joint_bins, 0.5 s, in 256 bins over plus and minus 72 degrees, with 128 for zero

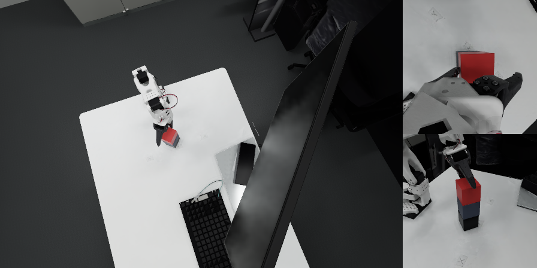R joints -6 -26 7 92 -47, 181 11 146, 28 3 -96, 69 -70 18, 77. Camera 383 61 871, -20 8 -98, 37 93 0

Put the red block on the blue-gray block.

127 98 132 128 127 173
